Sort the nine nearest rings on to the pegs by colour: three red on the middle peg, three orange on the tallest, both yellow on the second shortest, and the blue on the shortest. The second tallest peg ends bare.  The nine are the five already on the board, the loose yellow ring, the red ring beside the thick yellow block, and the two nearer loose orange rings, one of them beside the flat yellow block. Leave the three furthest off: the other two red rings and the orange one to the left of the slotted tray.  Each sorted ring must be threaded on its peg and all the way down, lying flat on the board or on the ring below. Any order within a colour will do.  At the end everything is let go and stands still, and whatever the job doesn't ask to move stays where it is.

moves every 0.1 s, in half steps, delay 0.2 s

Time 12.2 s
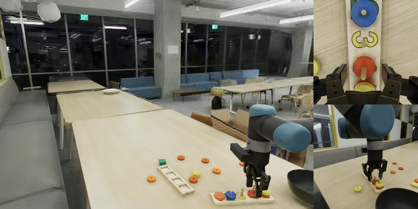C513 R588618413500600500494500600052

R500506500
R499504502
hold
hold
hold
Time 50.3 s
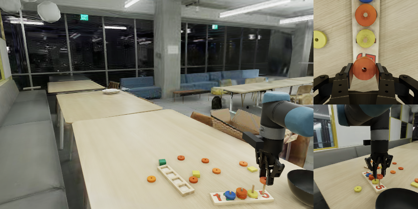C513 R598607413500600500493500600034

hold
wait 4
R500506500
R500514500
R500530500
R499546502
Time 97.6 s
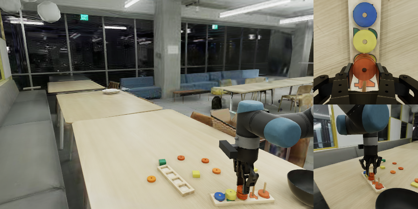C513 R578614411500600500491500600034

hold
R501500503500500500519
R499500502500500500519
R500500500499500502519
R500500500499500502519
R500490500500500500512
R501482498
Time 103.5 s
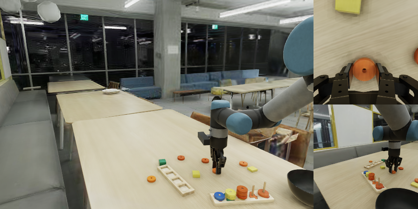C513 R568623456500600500492500600034

R500454500
R499428502
R506400492
R514378480
R538382447
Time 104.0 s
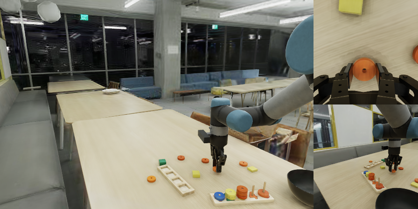C513 R568619456501600499492501600034

R560394416
R583418382
R599440357
R611462340
R618478330
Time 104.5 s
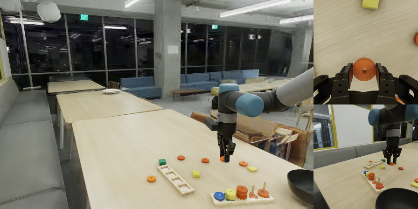C513 R574604447501600499492501600034

R612488339
R603494348
R582508379
R561522409
R540528439
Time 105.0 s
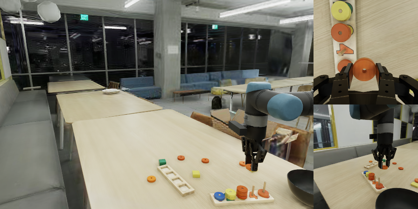C513 R590600425500600499492501600034

R525528461
R516522476
R511516485
R506510492
R504506497
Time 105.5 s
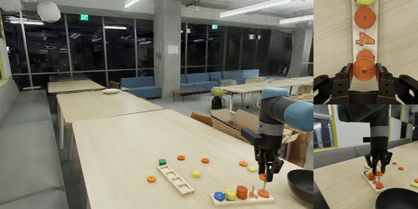C513 R597604413500600499492501600034

hold
hold
hold
hold
hold
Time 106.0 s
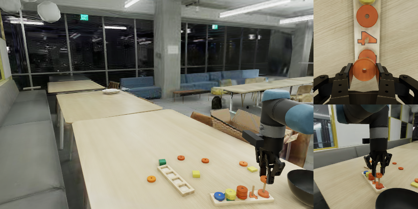C513 R598605412500600499492501600034

R501502503
R501504503
R501506503
R499508502
R500508500
R500510500
R500510500
R500510500
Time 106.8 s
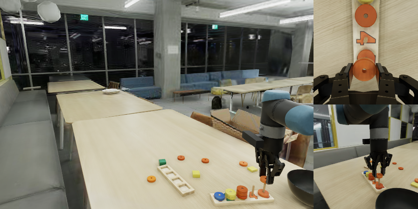C513 R598606413500600500492500600034

R500510500
R500510500
R500508500
R500506500
R501506498
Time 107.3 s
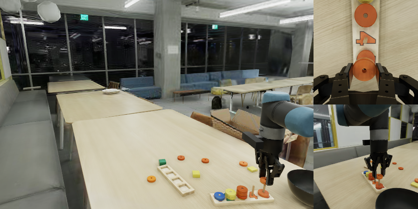C513 R598607413500600500492500600034

R501504498
hold
hold
hold
hold
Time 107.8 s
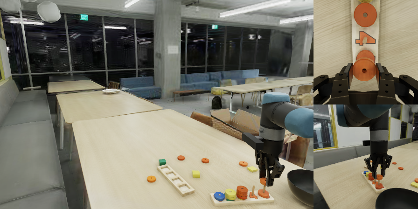C513 R598608413500600500492500600034

hold
R499506502
R499514502
R499532502
R498546504
R498548504
R498544504
R499534502
R497526501
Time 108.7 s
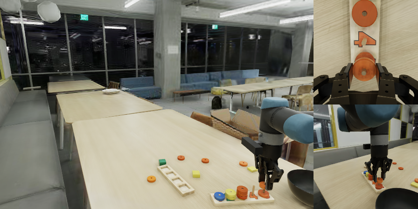C513 R598612413500600500492500600034

R497518501
R497510501
R497506501
hold
hold
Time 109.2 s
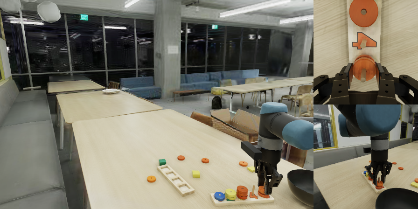C513 R598616413500600500492500600034

hold
R498500499502500501518
R498500499500498500518
R500500500500500500518
R500498500500500500518
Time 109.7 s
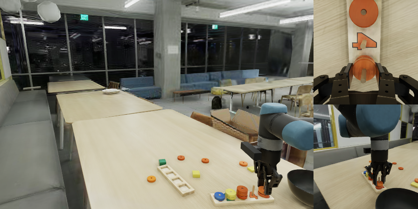C513 R598617414500600500492500600034

R500490500500500500512
R500480500
R500454500
R499428502
R501416516502512501500
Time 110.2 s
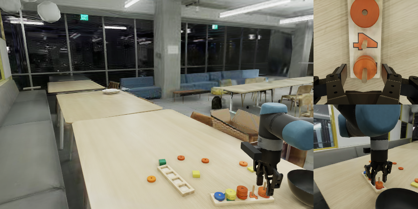C513 R598616413500600500492501600052

R503410530502524501500
R508424572502558501500
R510438609502590501500
R516458649500604500500
R517474679500608500500
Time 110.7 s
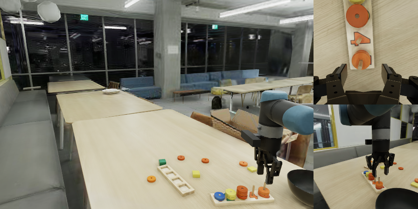C513 R598605417500600500502500600052

R521486698500590500500
R521492707500570500500
R522508710500548500500
R524522711500532500500
R521546674500520500500
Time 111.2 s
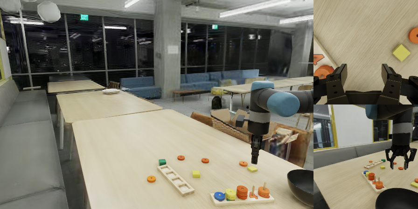C513 R600601442500600500549500587052

R518566639500512500500
R513564595500506500500
R509556564
R507542541
R507530528
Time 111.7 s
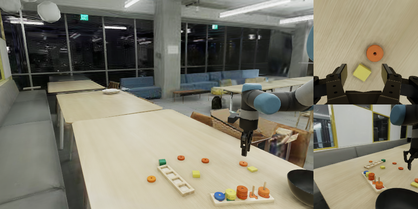C513 R602608466500600500558500582052

R505518518
R506510512
R506504507
R504502506
R505500504
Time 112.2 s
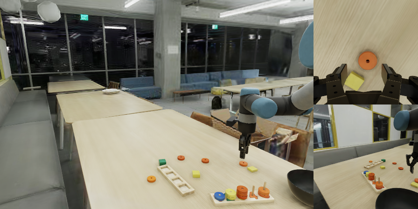C513 R603612470500600500558500581052

R503500504
hold
hold
hold
hold
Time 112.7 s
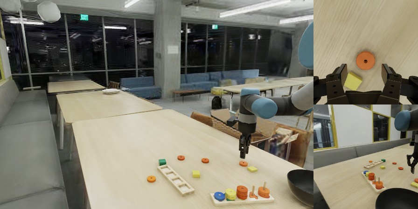C513 R603612471500600500558500581052

hold
R500508500
R501518503
R501536503
R502554501
R503556499
R501554498
R502544496
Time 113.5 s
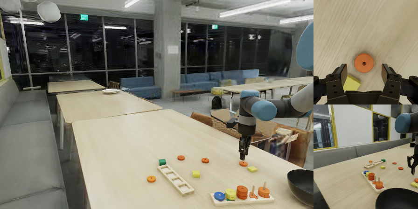C513 R603616472500600500558500581052

R500534496
R500524496
R500518496
R500514496
R500510496
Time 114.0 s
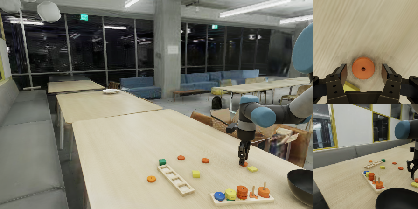C513 R604621472500600500558500581052

R500508496
R500506496
R500504496
R500504496
hold
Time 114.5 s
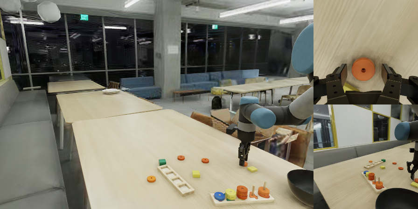C513 R604622472500600500558500581052

hold
hold
hold
hold
R501498503500500500460
R501498503500500500460
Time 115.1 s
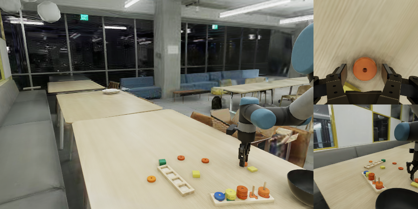C513 R604623471500600500558500581052

R501498503500500500460
R499498502
R499498502500500500464
R500500500500500500467
R500490500500500500467
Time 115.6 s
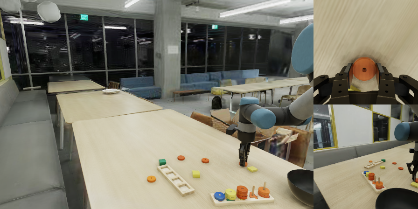C513 R604623471500600500558500581034

R500482500500500500467
R500456500
R499428502
R499400502
R499378502
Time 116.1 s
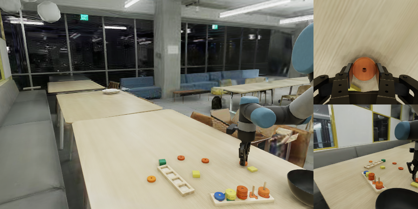C513 R604621471500600499558501581034

R499384488502488501490
R498394472502476501490
R494418433502440501490
R490436396502410501490
R485458354502396501490
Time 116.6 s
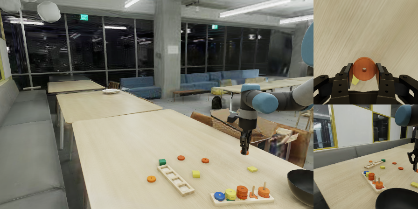C513 R604606470500600499555501584034

R482474323502394501490
R481486303502414501490
R480492291500434500490
R480496287501454498490
R479498284501468498490
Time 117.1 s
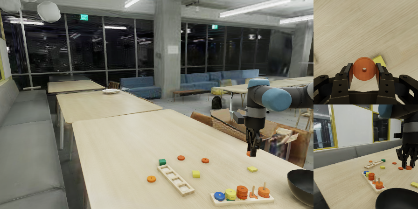C513 R602600452500600499514501599034

R482510319503480499490
R485524354502488501490
R489528397502494501490
R493530430
R495524455
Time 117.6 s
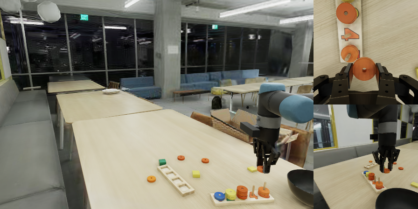C513 R599601420500600500493500600034

R496518471
R498512481
R497506488
R497502492
R498500495
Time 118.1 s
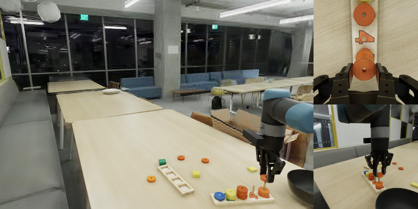C513 R599605413500600500493500600034

R497500496
hold
hold
hold
hold
hold
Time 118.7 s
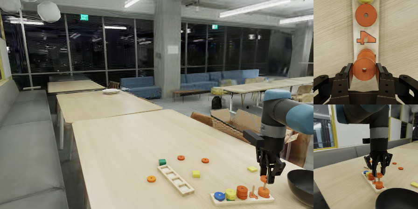C513 R598605413500600500492500600034

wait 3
R501502503
R501502503
R501504503
R501506503
R501508503
R501510503
R502510501
R500512500
R500512500
R501512498
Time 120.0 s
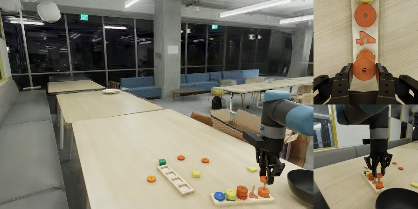C513 R598606413500600500492500600034

R501510498
R501510498
R501508498
R501506498
R501504498
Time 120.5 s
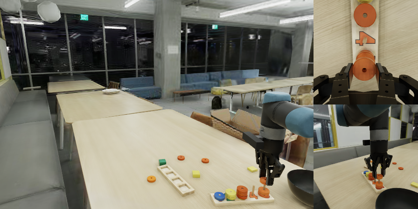C513 R598607413500600501492499600034

R501504498
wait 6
R499506502
R499512502
R501524503
R501534503
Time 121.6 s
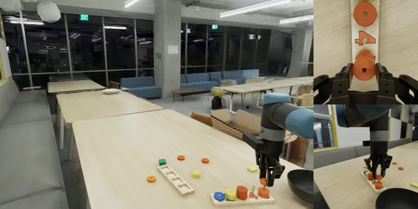C513 R598608413500600500492500600034

R499532502
R499530502
R499522502
R499516502
R499510502
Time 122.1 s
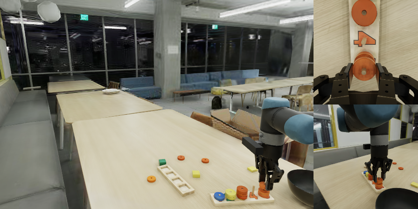C513 R598612413500600500492500600034

R499506502
hold
hold
hold
R500500500500500500519
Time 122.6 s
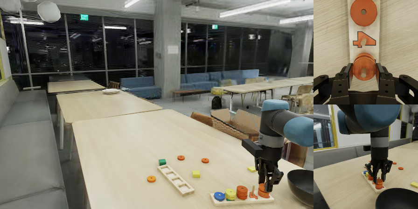C513 R598614413500600500492500600034

R500500500500500500519
R500500500500500500519
R500500500500500500519
R500490500500500500512
R498482499
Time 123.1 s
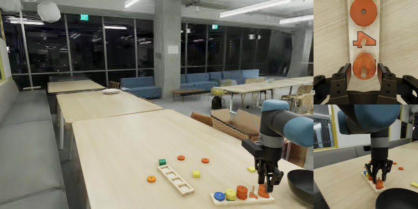C513 R598614413500600500492500600046

R486454498
R472430498
R440402496
R415382493
R417368494
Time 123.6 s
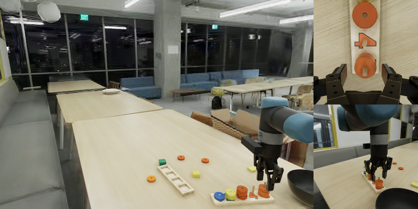C513 R597610413500600500492500600053

R426358493
R445376494
R462394495
R477422498
R485444499
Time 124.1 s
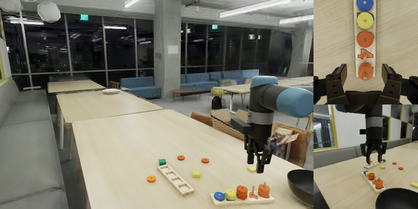C513 R586592412500600499493501600053

R491462500
R493476501
R496484500
R497490501
R499492502
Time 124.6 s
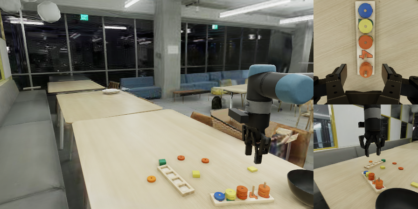C513 R584585412500600499493501600053

R499492502
R499494502
R499494502
hold
hold
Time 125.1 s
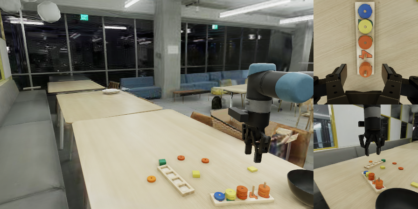C513 R584584412500600500492500600053

hold
hold
hold
hold
hold
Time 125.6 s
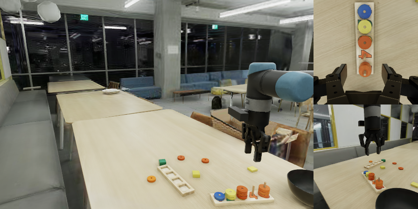C513 R584583412500600500492500600053

hold
hold
hold
hold
hold
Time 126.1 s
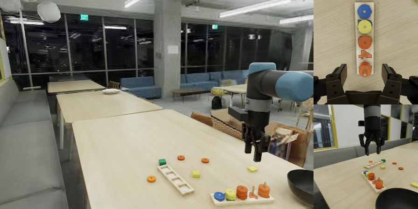C513 R584583412500600500492500600053

hold
hold
hold
hold
hold
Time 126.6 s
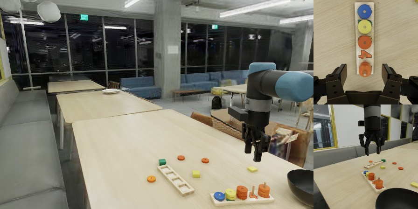C513 R584583412500600500492500600053

done
